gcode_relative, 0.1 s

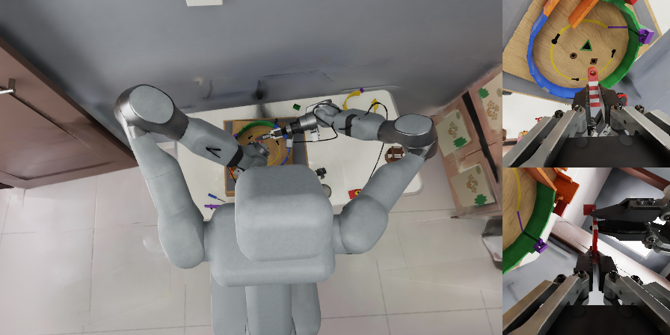R 418 5 264, -15 96 -25, -49 15 86, 8. L 381 -5 252, 49 -16 -85, 66 71 25, 11. Camera -43 50 1316, 31 -1 -95, -5 -100 0

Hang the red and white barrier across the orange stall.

T1 G91 G1 X1.0 Y0.5 Z0.2 A0.0 B-0.1 C-0.2 S0.0
T2 G91 G1 X0.0 Y0.0 Z0.0 A0.0 B0.0 C0.0 S0.0
